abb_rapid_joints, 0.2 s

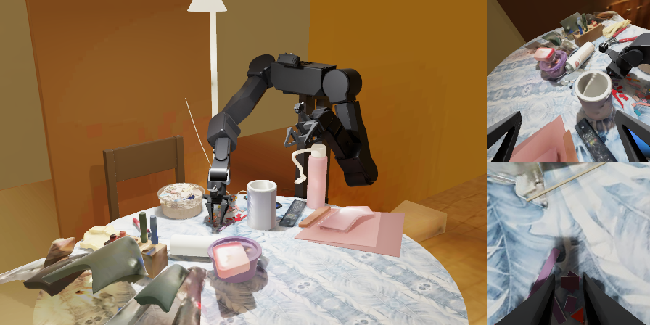R joints -59 -7 72 -35 -56 -6 46, 610 90 21, 40 29 -87, 58 -81 0, 30. L joints 5 -19 4 143 11 -6 -80, 356 243 284, 92 0 -39, -13 -94 -31, 99. Camera 1701 1209 811, -70 -63 -34, -67 74 0
T_ROB_R: MoveAbsJ [-58.5,-6.7,72.3,-34.7,-56.3,-5.5,46.0], vmax, fine, tool0;
T_ROB_R: g_MoveTo 30.1;
T_ROB_L: MoveAbsJ [5.1,-19.4,3.5,142.5,11.2,-6.3,-79.9], vmax, fine, tool0;
T_ROB_L: g_MoveTo 99.2;

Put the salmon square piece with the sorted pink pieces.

T_ROB_R: MoveAbsJ [-59.1,-5.6,71.9,-37.7,-56.4,-7.0,47.8], vmax, fine, tool0;
T_ROB_R: g_MoveTo 30.7;
